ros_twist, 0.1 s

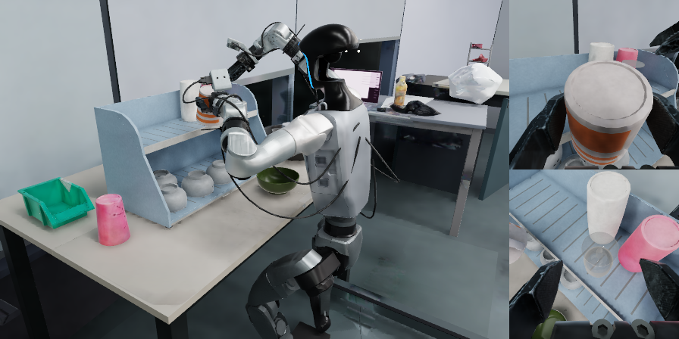R 401 -94 344, 59 49 -65, 64 -77 0, 76. L 331 90 315, 86 -51 2, -51 -86 5, 68. Camera -343 922 528, 49 -78 -37, -85 -53 0

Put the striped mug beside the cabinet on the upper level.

right_twist: {linear: {x: 0.000, y: 0.000, z: 0.000}, angular: {x: 0.00, y: 0.00, z: 0.00}}
right_gripper: {position: 0.076}
left_twist: {linear: {x: 0.149, y: 0.022, z: 0.017}, angular: {x: 0.08, y: 0.17, z: 0.09}}
left_gripper: {position: 0.050}
